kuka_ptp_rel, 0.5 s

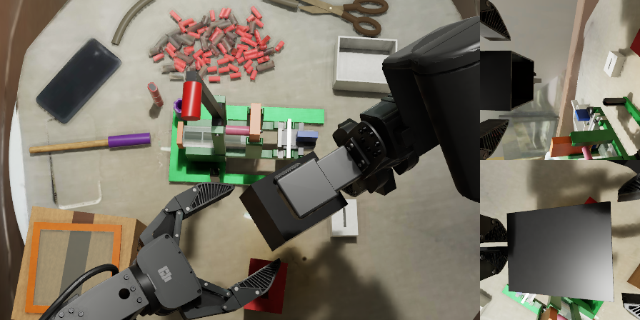R joints -138 -44 144 -143 -58 42 30, 294 -160 224, -3 8 -100, 94 34 0, 10. L joints 2 59 -37 -151 -144 -28 6, 251 -41 261, 32 -88 -35, 94 34 0, 96. Camera 176 -3 1005, 20 -4 -98, -20 -98 0

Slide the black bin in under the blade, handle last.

R: GRIP(0.0)
L: PTP_REL {A1 -2.67, A2 -4.21, A3 -2.71, A4 1.52, A5 -1.69, A6 -2.86, A7 0.21}
L: GRIP(95.9)
